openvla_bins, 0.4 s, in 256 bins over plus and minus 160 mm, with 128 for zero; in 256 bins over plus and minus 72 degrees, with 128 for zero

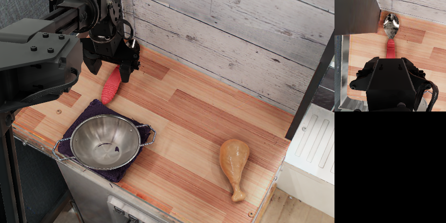R -90 -68 717, 2 46 89, 95 27 -16, 43. Camera 621, 0 -52 -85

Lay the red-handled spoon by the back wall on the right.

128 127 128 128 128 128 216
